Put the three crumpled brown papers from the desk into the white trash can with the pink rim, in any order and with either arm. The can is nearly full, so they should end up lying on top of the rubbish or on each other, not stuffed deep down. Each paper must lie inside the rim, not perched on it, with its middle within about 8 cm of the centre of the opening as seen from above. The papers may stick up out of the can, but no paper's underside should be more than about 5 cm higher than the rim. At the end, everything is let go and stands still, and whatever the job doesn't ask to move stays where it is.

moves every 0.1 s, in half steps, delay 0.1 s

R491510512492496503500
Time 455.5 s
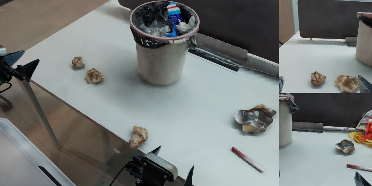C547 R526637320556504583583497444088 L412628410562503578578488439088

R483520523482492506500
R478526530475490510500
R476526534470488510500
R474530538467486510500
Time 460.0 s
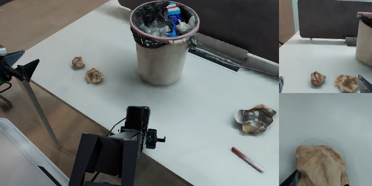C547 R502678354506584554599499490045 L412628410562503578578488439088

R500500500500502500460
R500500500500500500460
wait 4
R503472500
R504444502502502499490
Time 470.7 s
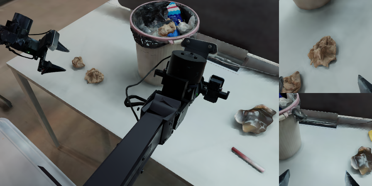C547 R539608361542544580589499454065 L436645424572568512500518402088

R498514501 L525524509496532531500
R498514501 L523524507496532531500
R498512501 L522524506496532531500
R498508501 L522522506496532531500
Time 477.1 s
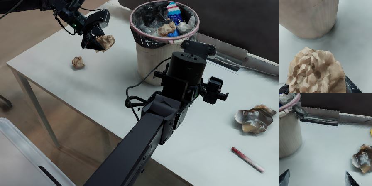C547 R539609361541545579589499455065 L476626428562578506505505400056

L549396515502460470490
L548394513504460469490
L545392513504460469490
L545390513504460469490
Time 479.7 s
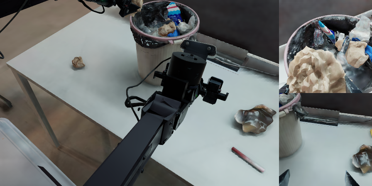C547 R539609361541545579589499455065 L505596437575552542548501412056

L559514530512502496490
L551520527509502498490
L547530525508502501490
L547526525509502498490
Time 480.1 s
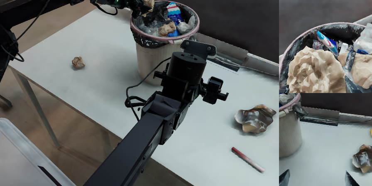C547 R539609361541545579589499455065 L515598442577547543547505412056

L546530523509502498490
L528524514
L519522508506502501490
L516520508
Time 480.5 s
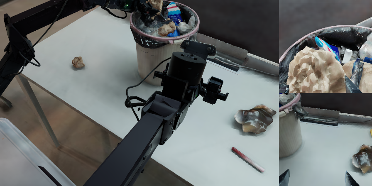C547 R539609361541545579589499455065 L520602446578544544546508411056

L519526508504502499490
L516530508
L515520506504502499490
L512518506
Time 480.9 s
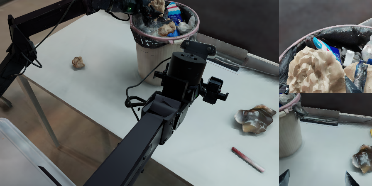C547 R539609361541545579589499455065 L523605447579543545545510411056

L512518506
L511522504502500499490
L511520504
L507508502
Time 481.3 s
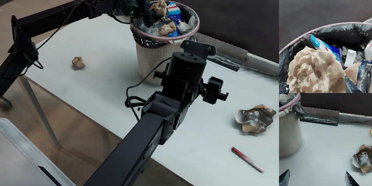C547 R539609361541545579589499455065 L525609448579542545545511411056

L503498500
L503504500
L502506499
L502502499
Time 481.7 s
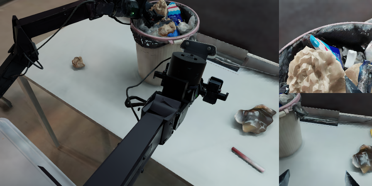C547 R539609361541545579589499455065 L525609448579541545545511411056

hold
L502502499501500502520
L502502499501500502520
L500504500500500503516
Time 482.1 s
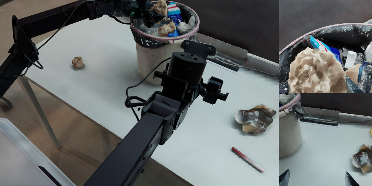C547 R539609361541545579589499455065 L525608448580540545545511411072

L498508501
L498508501
hold
hold
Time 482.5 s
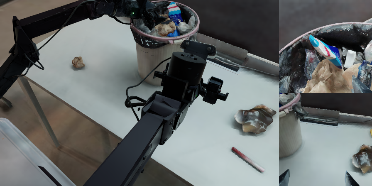C547 R539609361541545579589499455065 L525608448579541545545511411074

hold
hold
hold
hold
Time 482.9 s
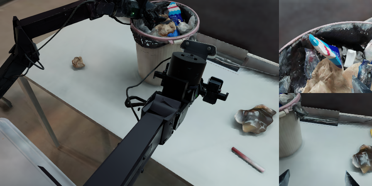C547 R539609361541545579589499455065 L525609448579542545544511411074

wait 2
L481478495
L460458488
L441444485500498497500
L430442488501498494500
L430454491499496496500
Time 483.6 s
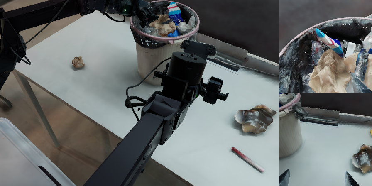C547 R539609361541545579589499455065 L515604446577544546546511412074

L458472495
L455480497494494499505
L440490494491490502505
L422488497488486504500
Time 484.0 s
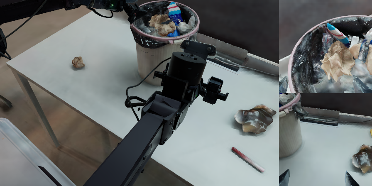C547 R539609361541545579589499455065 L505601445575547547548509413078

L447486500493490500500
L449496499491490502500
L436506496489488506500
L422502500489486506500
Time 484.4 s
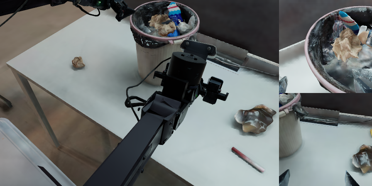C547 R539609361541545579589499455065 L493601445570552549554506416078

L447494500494490502500
L450506498491490502500
L439518496488488504500
L424518500486484505500
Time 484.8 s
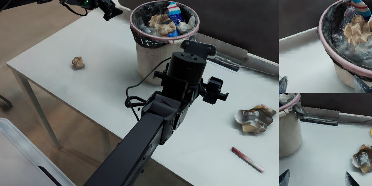C547 R539609361541545579589499455065 L482602445564557551561504421078

L450506501492490503500
L454516495492490503500
L444530493489488506500
L430534498488484504500
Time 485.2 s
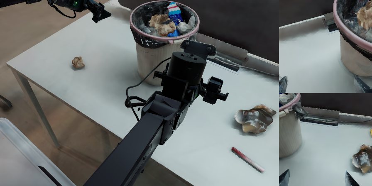C547 R539609361541545579589499455065 L472606445558562553566501425078

L454520500491490502500
L460528498492490503505
L455542494491488505505
L444550496489484506500
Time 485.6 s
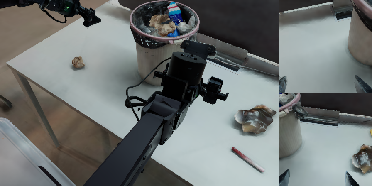C547 R539609361541545579589499455065 L462613445552568553572500430082

L463526501494488502500
L469530499493490500500
L465546497491488502500
L456560496488486504500
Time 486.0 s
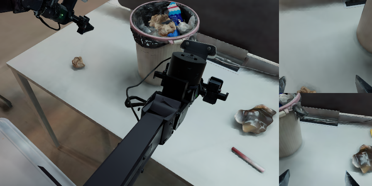C547 R539609361541545579589499455065 L454621445545572552577498436082

L473536498494490502500
L476534498496488501500
L473548498494486502500
L466566496489484506500
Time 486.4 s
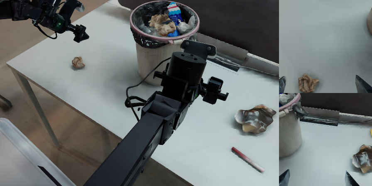C547 R539609361541545579589499455065 L449631444539577551581498442082

L479540499494488502500
L479540499494488502500
L474556500492486503500
L469566496489486506500
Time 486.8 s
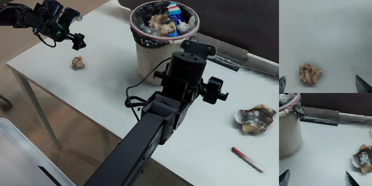C547 R539609361541545579589499455065 L444640444532580550586498449082

L479546499492490503500
L484534499496490501505
L484534499496492501505
L483536498494492502500
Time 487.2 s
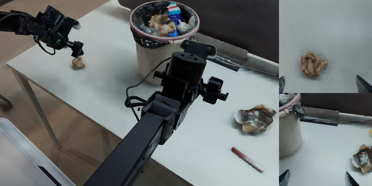C547 R539609361541545579589499455065 L440649443528583548588497453086

L486530498496492501500
L489524499498494501500
L490520500498496501500
L492518499498496501500
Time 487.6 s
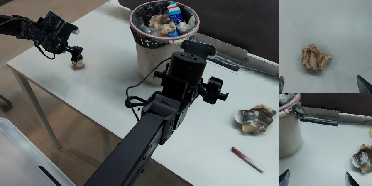C547 R539609361541545579589499455065 L438653443525585547590498456087

L492518499498496501500
L492518499497494502500
L492518499497494502500
L494512499
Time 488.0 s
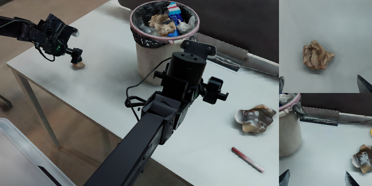C547 R539609361541545579589499455065 L437656443523586546591498458087

L494506499
L497504500
L497504500
L497504500
L497504500
L499502498
L499502498
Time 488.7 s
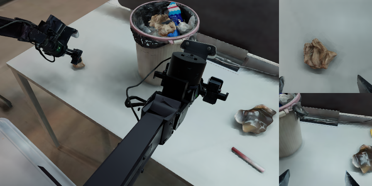C547 R539609361541545579589499455065 L436656443522586546591498459087

hold
hold
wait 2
L508524517500508500500
L513542530500514500500
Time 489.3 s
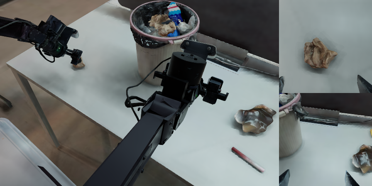C547 R539609361541545579589499455065 L437658444522586546591498459087

L514546532499516498500
L515522519500512497500
L515516516503508498500
L515518516503506498500
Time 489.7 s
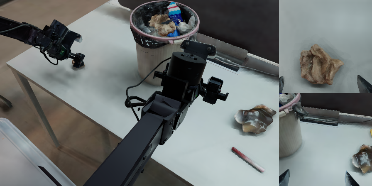C547 R539609361541545579589499455065 L438665449525586544589498454087

L514522515
L511516511
L511510511
L512508509
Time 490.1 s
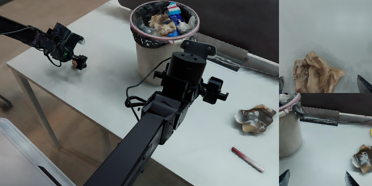C547 R539609361541545579589499455065 L439670451525586544588498453087

L510510510
L509510508
L509510508
L509504505
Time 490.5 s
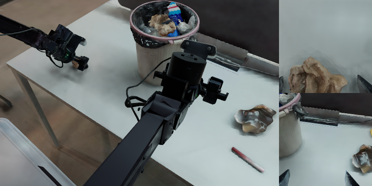C547 R539609361541545579589499455065 L440672452525586544588498453087

L507500502500504497460
L506496501500504497460
L506498501499504498460
L504498499500502500460
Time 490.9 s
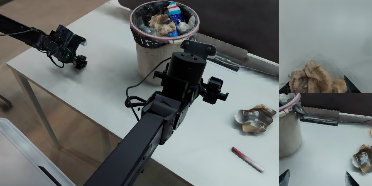C547 R539609361541545579589499455065 L440672452526586544588498452045

L504498499500502500460
L502500499500502500460
L502500499500502500460
hold
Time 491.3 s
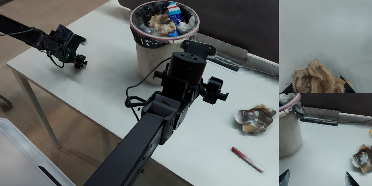C547 R539609361541545579589499455065 L441672452526586544587498452045

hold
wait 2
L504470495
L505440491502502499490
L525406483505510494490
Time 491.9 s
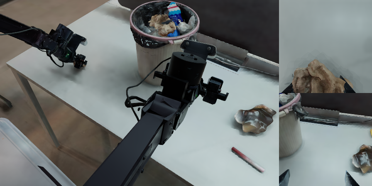C547 R539610361541545579589499455065 L441667452527586544587498451045

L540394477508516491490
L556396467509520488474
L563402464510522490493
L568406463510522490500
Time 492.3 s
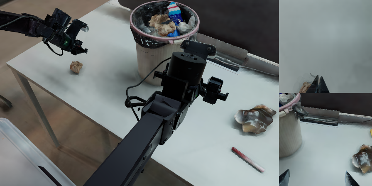C547 R539610361541545579589499455065 L451647447539580546580495441000

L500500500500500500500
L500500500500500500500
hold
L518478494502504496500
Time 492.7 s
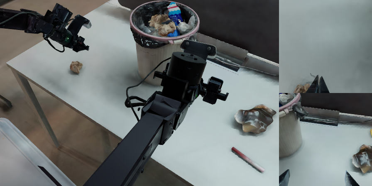C547 R539610361541545579589499455065 L454644445541579545578495438000

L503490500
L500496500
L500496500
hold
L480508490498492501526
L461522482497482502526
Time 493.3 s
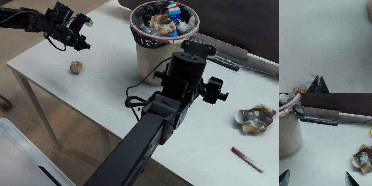C547 R539610361541545579589499455065 L454643444541579545578494438008

L444534477495474506540
L443534478495474506529
L450528481496476505516
L471518489497484502500
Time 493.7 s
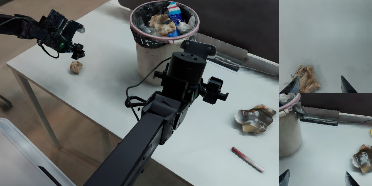C547 R539610361541545579589499455065 L444649440531583547587496450051

L475514491497488502528
L473516488498488504527
L470518488498488504515
L475516491498488504500
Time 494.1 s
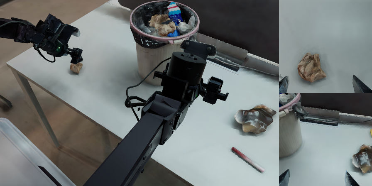C547 R539610361541545579589499455065 L439652438527584548590496456077

L480512493498490504500
L481512495498492504500
L482512493498492504500
L482512493500492503500
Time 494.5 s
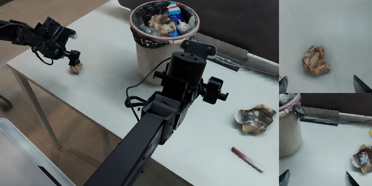C547 R539610361541545579589499455065 L437654437524585548592496460077

L482512493500492503500
L486508495500494503500
L493504500
L494502499
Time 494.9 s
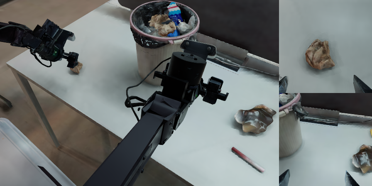C547 R539610361541545579589499455065 L435655436522585548593497463077

L494504499
L494504499
L496504501
hold
hold
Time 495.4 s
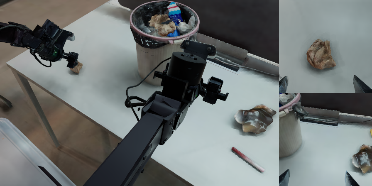C547 R539610361541545579589499455065 L435655436521585548593497464077

hold
hold
L509524511496488501500
L516546523494478502500
L516550531496474501500
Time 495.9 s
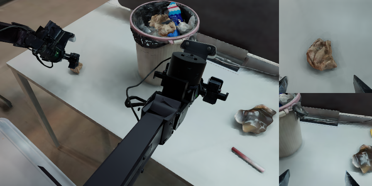C547 R539610361541545579589499455065 L436660437516587546595499470077

L514538532499476498500
L511528527499480498500
L507522522500488497500
L506518518
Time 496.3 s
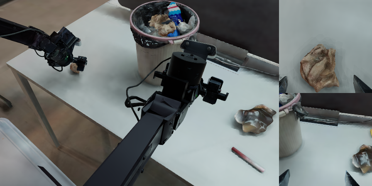C547 R539610361541545579589499455065 L437668442510588546598499481077

L506516518
L505512516
L504510515
L505508514
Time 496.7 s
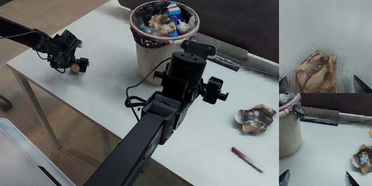C547 R539610361541545579589499455065 L438671444510588546598498483077

L505510514
L505510514
L506504511
L505498506502502499460
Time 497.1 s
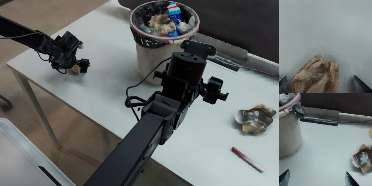C547 R539610361541545579589499455065 L438673446509588547599498483077

L504498505500502500460
L502498503500502500460
L502498503500502500460
L501500502500502500464
